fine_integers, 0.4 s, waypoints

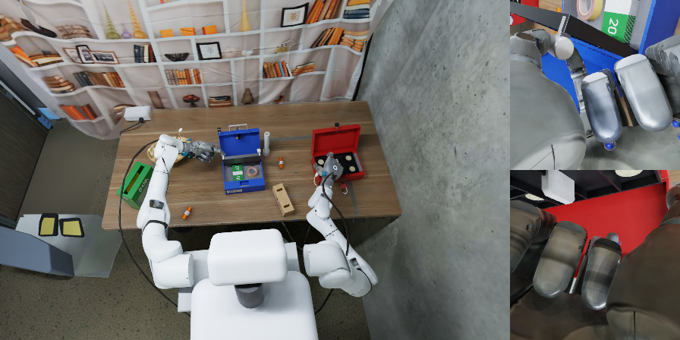R 539 -388 114, 59 0 -81, -43 84 -32, 62, tips -62 -124 238, -61 -197 237, -27 -142 136, -6 -143 132, 16 -145 129. L 587 94 171, -41 -89 -20, 42 1 -91, 16, tips -46 156 224, -45 182 225, -21 153 127, 0 156 123, 20 157 118. Camera -143 -14 1345, 47 -3 -88, -8 -100 -1
53874,-38821,11377,-7037,24228,-2286,6201,-6247,-12406,23774,-6095,-19728,23652,-2667,-14194,13646,-569,-14345,13215,1582,-14524,12852,58694,9441,17073,-9602,-22133,19626,1560,-4569,15640,22380,-4513,18175,22538,-2142,15309,12750,-42,15586,12311,2024,15728,11825

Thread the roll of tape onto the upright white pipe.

53342,-32762,11377,-11004,23563,-3572,6469,-6246,-12409,23774,-6082,-19693,23653,-2664,-14187,13654,-569,-14346,13215,1582,-14525,12852,58673,9519,17096,-9563,-22192,19608,0,-4575,15630,22389,-4503,18150,22530,-2143,15311,12748,-41,15584,12314,2024,15728,11824
